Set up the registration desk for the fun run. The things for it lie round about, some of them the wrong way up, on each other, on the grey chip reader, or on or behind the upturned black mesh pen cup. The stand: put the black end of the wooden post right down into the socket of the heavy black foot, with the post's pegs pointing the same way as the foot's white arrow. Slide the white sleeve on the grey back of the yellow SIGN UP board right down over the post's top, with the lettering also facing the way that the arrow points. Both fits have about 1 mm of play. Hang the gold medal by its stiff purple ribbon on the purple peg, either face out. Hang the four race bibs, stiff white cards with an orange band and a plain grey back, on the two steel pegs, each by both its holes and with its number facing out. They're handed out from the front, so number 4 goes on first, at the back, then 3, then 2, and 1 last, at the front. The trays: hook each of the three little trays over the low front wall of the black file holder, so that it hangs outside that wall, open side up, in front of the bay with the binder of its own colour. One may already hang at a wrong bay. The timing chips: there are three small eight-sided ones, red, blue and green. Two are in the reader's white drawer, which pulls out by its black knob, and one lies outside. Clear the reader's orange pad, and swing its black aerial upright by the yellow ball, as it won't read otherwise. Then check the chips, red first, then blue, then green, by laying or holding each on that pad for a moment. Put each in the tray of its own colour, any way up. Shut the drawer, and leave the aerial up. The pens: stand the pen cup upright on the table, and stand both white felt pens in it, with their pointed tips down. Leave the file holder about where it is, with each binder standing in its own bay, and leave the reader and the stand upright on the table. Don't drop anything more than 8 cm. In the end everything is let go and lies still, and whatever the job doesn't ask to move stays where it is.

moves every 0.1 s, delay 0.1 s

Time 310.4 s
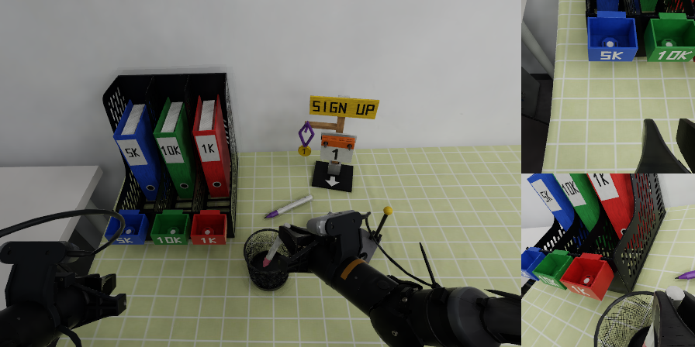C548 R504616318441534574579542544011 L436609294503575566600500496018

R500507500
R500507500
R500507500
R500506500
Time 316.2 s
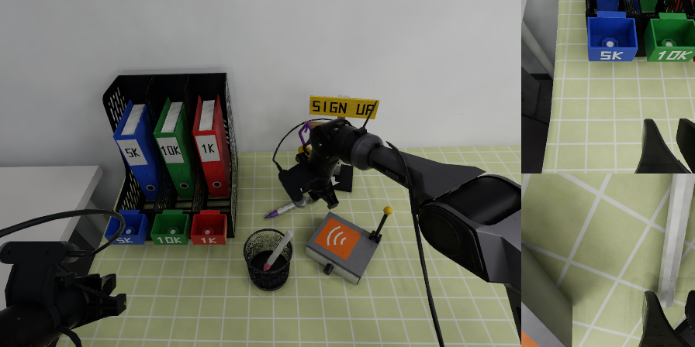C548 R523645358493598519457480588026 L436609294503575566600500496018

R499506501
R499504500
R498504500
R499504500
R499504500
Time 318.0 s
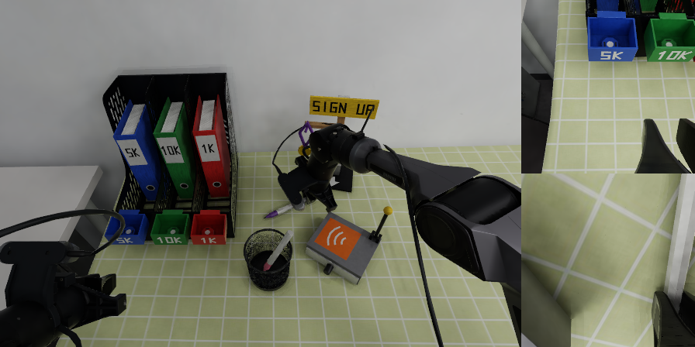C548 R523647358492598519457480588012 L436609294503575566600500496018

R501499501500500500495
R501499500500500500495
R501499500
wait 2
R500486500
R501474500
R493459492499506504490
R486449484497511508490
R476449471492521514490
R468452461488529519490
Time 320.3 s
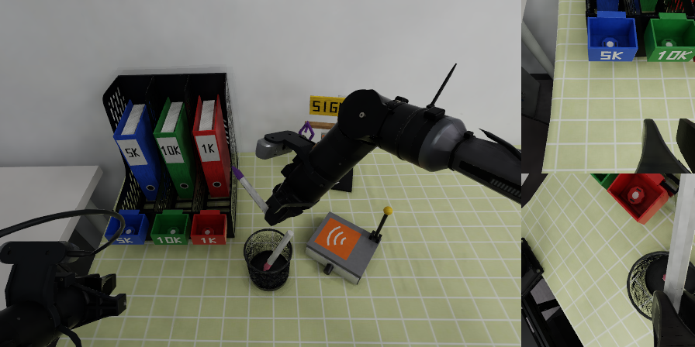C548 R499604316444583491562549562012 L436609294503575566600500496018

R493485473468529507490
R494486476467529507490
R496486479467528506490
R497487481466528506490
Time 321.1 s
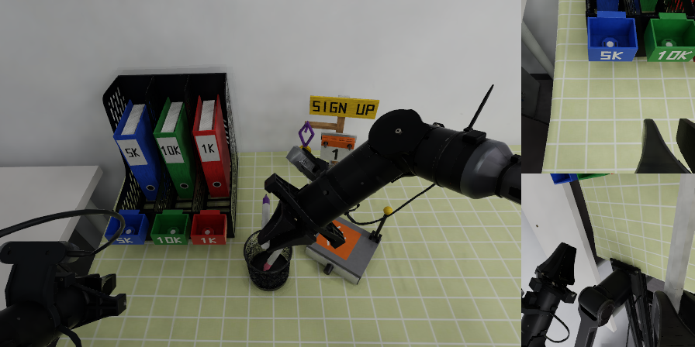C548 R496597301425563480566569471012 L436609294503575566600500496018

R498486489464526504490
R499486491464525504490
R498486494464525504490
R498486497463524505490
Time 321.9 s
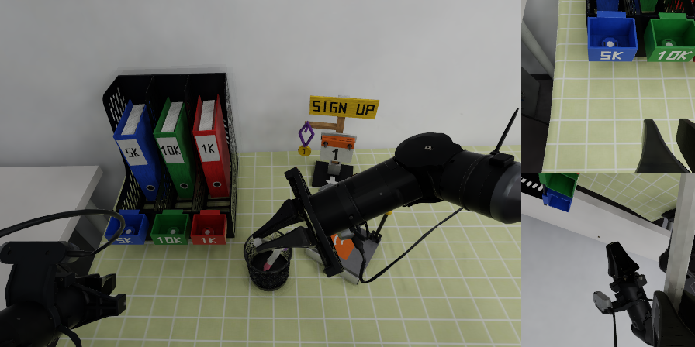C548 R494590299411542483529524407012 L436609294503575566600500496018

R489508521489507502490
R494511514494504501490
R497508507497502501490
R498504504
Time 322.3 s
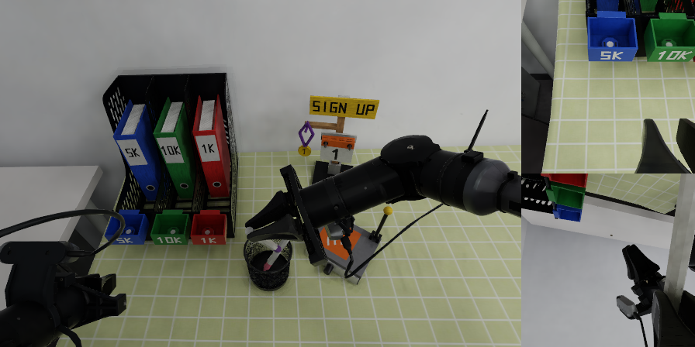C548 R491592304409538485521514403012 L436609294503575566600500496018

R499502503
R499502502
R499502502
R499502502
R500502502
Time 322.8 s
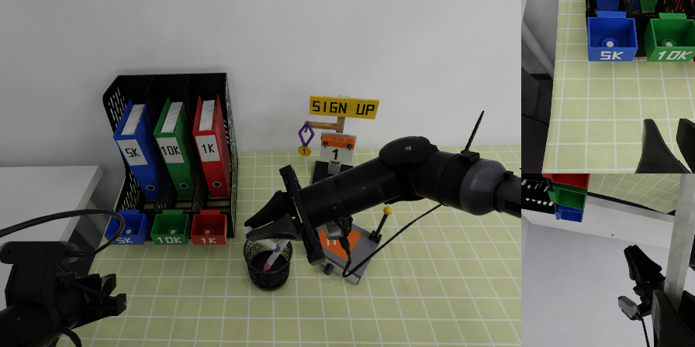C548 R491593304409538486521514403012 L436609294503575566600500496018

hold
hold
hold
hold
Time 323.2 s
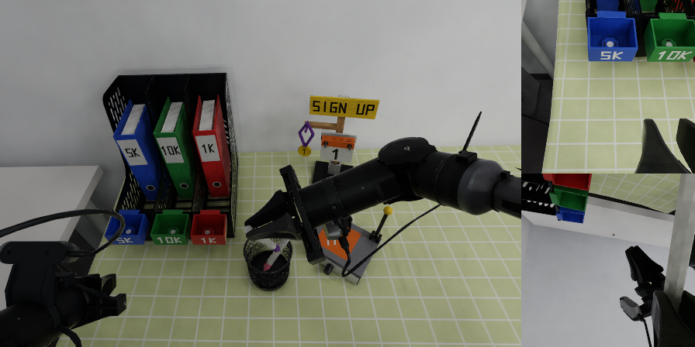C548 R491593305408538486520513403012 L436609294503575566600500496018

hold
R499501499500501501490
R498503498
R497505498500502502490
R497505498
R497510498
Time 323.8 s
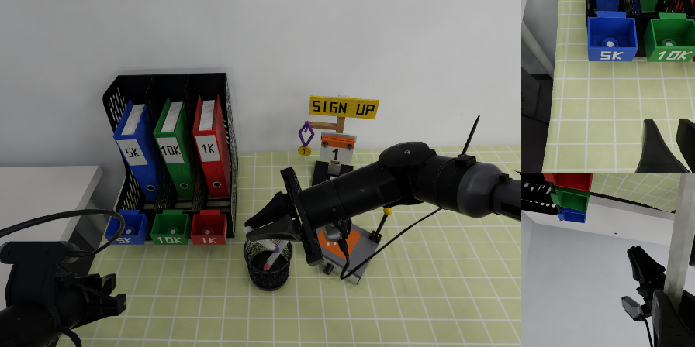C548 R491594305408536487518513403012 L436609294503575566600500496018

R498516499
R498529499
R498538499
R498543499
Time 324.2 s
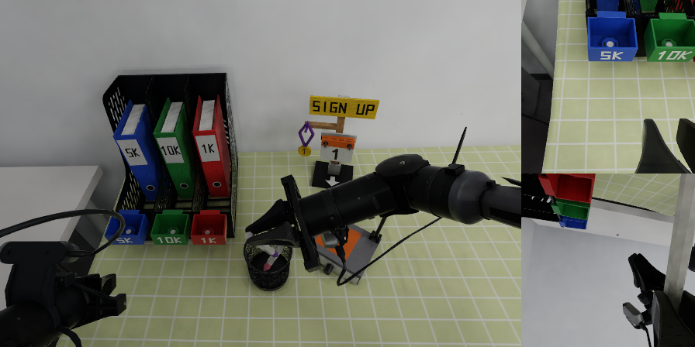C548 R490600305407535488518513402012 L436609294503575566600500496018

R498544499
R498536498
R498527498
R498517497
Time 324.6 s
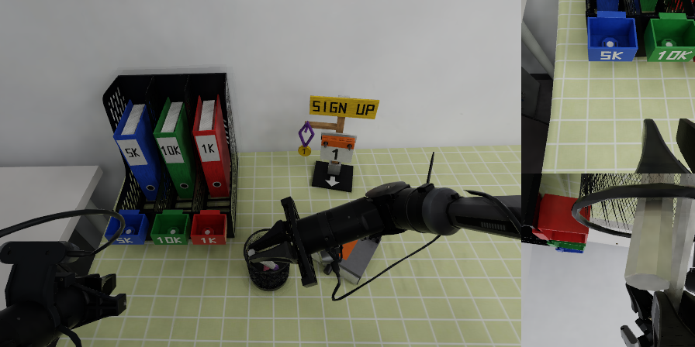C548 R490613306407536488517513402012 L436609294503575566600500496018

R499512497
R499507496
R499504496
R498502496
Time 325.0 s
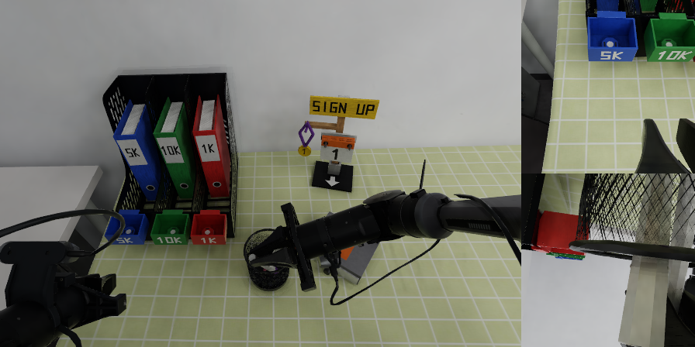C548 R490617306407536489517514402012 L436609294503575566600500496018

R498501496
R499501497
R499501498
R500501499500500500516
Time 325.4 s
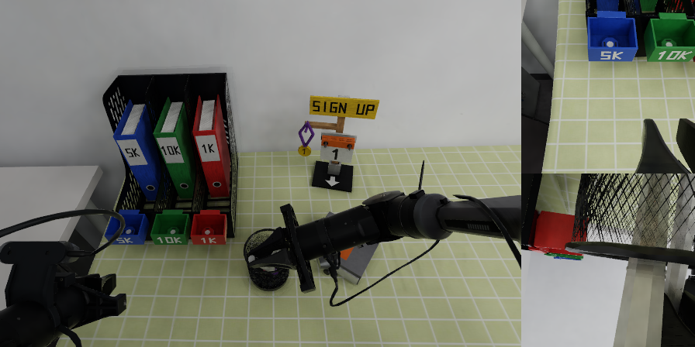C548 R490617305407536488518514403012 L436609294503575566600500496018

R500501499500500500516
R500500499500500500512
hold
hold
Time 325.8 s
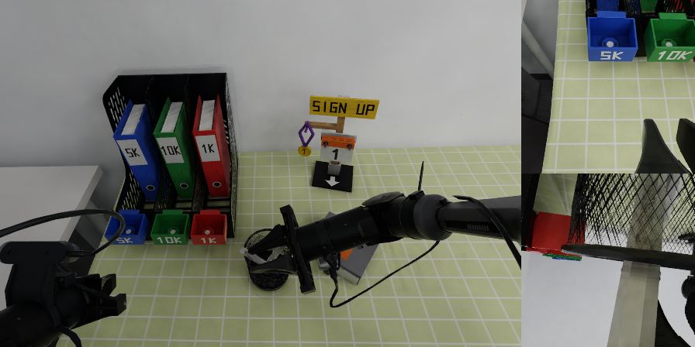C548 R490617305407536488518514403026 L436609294503575566600500496018

hold
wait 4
R512495503
R525490506
R539478501506500497500
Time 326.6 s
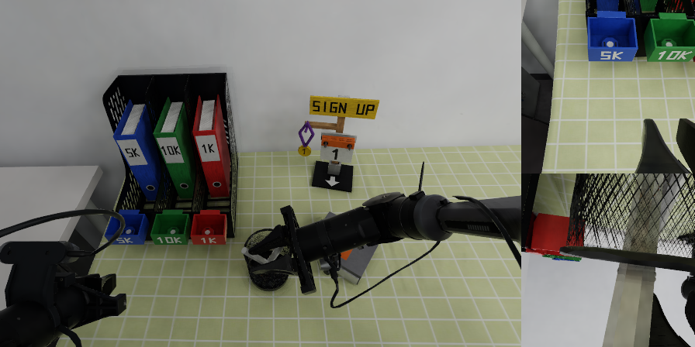C548 R491617305407536488518513402026 L436609294503575566600500496018

R548468495512498494500
R552468484522497488500
R553473477529496482500
R559488476532497476534
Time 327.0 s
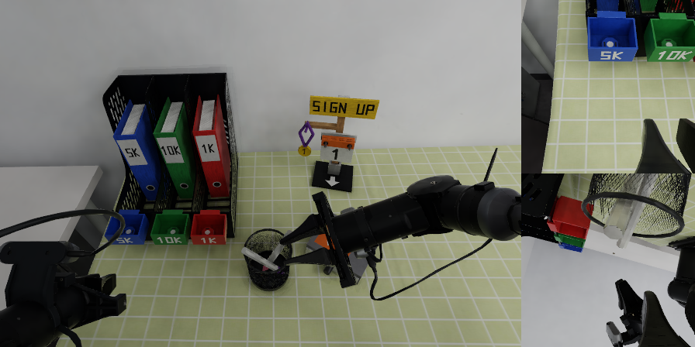C548 R506608303411545493521528406026 L436609294503575566600500496018

R566501480533499471534
R572511486532502469520
R575514491532503468500
R576512496532505468500
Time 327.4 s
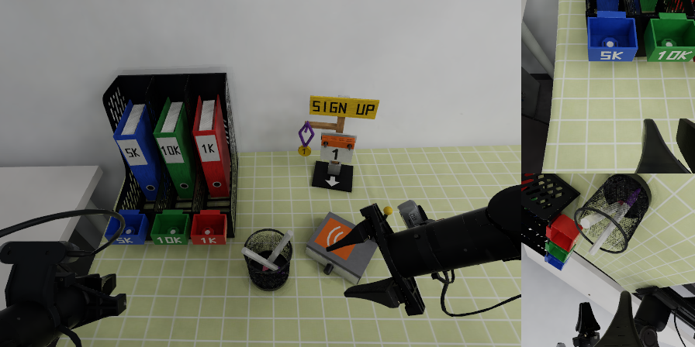C548 R526607294428569512536551422060 L436609294503575566600500496018

R576509499533506468500
R574505502533507469500
R571502503532507470500
R557498505526506475500
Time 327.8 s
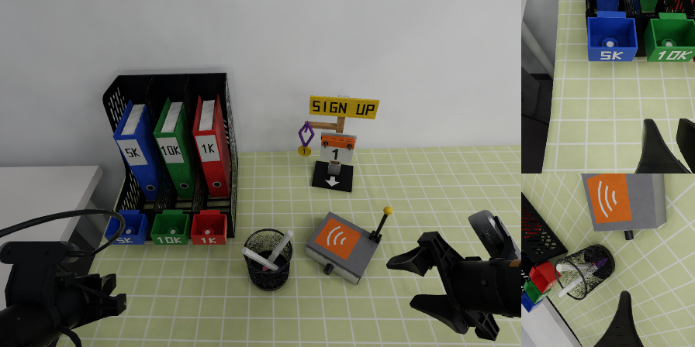C548 R549610291455580540553560440060 L436609294503575566600500496018

R545496505520505480500
R531494505515504486500
R522495505511504491500
R514495505507503495500
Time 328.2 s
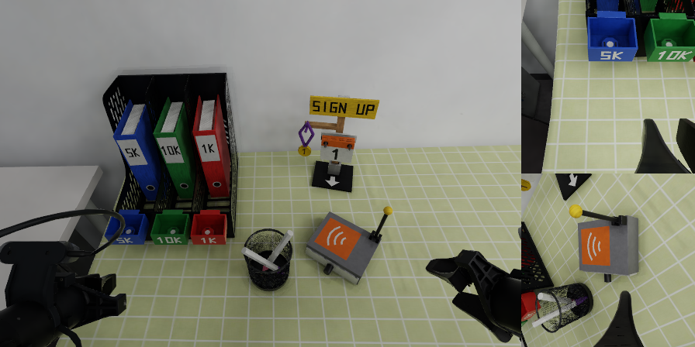C548 R562610291473577558563560450060 L436609294503575566600500496018

R509495505505502497500
R506495505504501498500
R504495504503501498500
R503496504503501498500
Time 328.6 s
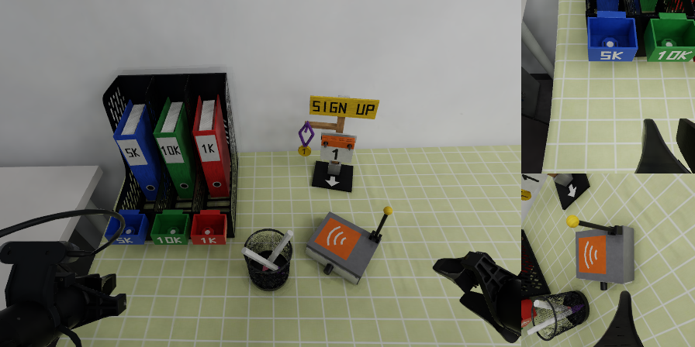C548 R564610291476576560564559451060 L436609294503575566600500496018

R503495504503501499500
R502495504
R501497502
R500497502
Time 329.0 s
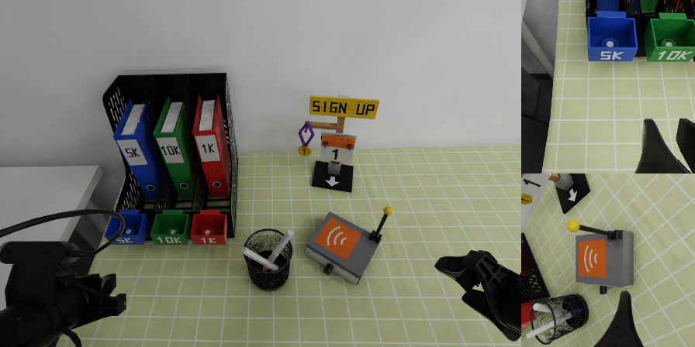C548 R565609292478575562564559451060 L436609294503575566600500496019

R500498501
hold
hold
L501500500500500500540
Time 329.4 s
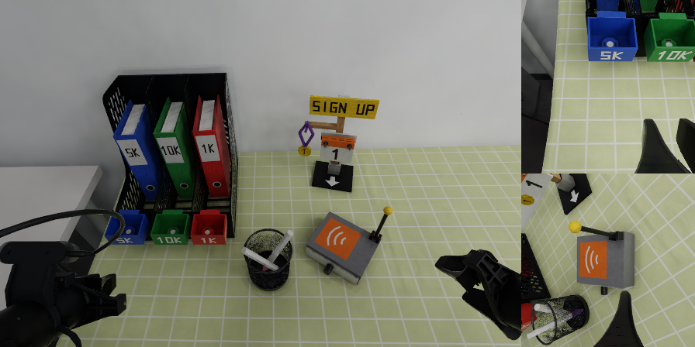C548 R565609292478575562564559452060 L436609294503575566600500496019

L500500500500500500540
L500500500500499500527
L500500500500500500507
hold
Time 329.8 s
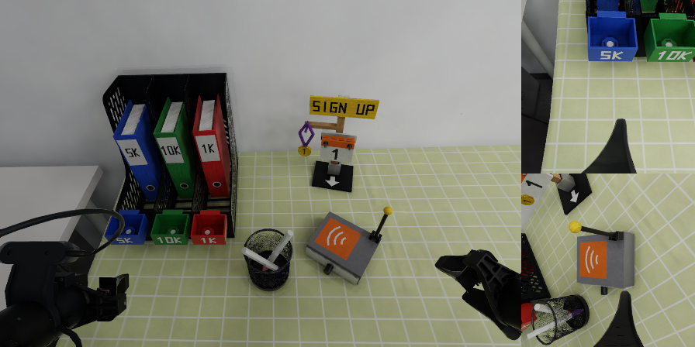C548 R565609292478575562564559452060 L436609294503575566600500496059

hold
hold
hold
hold
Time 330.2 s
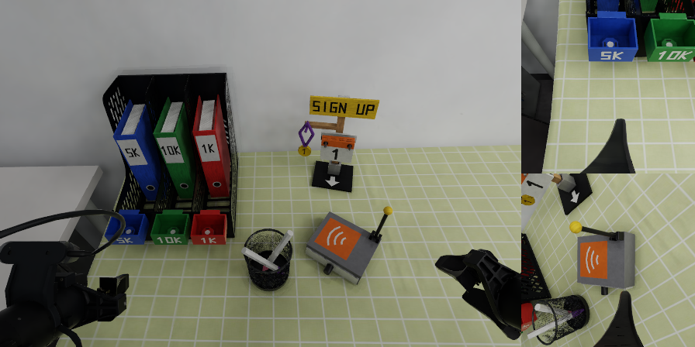C548 R565609292478575562564559452060 L436609294503575566600500496060

hold
hold
hold
hold
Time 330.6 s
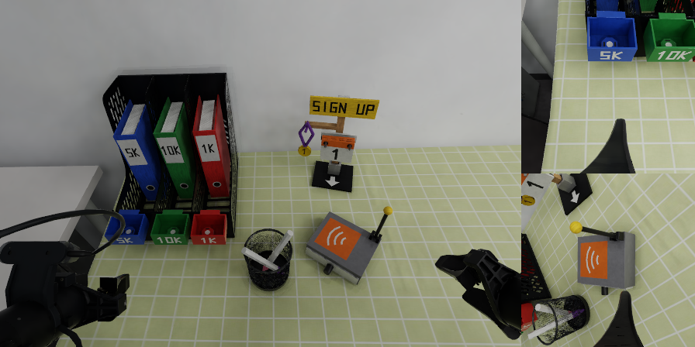C548 R565609292478575562564559452060 L436609294503575566600500496060

hold
hold
hold
hold
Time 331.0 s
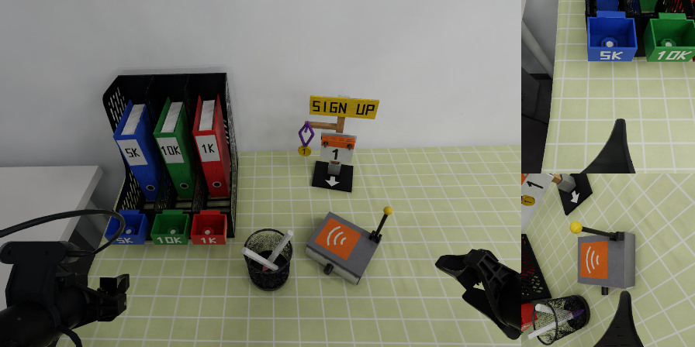C548 R565609292478575562564560452060 L436609294503575566600500496060

hold
hold
hold
hold
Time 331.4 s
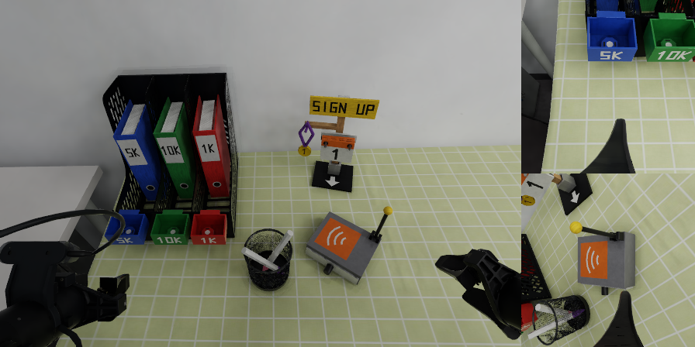C548 R565609292478575562564560452060 L436609294503575566600500496060

done
